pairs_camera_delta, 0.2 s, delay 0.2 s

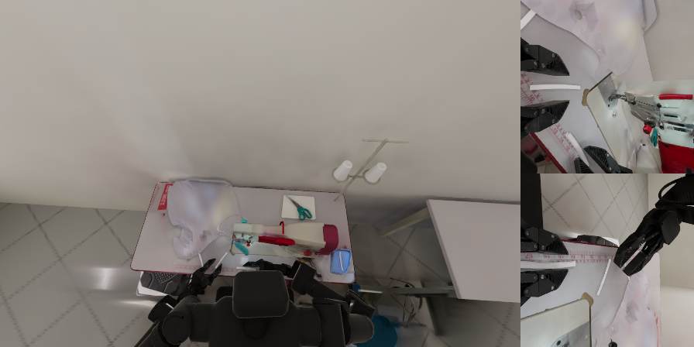R -79 513 1195, -85 20 49, 8 -87 49, 23. L -233 485 1182, 47 -34 82, 82 51 -26, 40. Camera 1325, 2 -48 -88

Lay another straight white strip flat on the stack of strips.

R: position x=+10 y=-10 z=-18 rotation rx=+0.5 ry=-0.1 rz=+0.0 grip=+6 | L: position x=+0 y=+0 z=+0 grip=+1
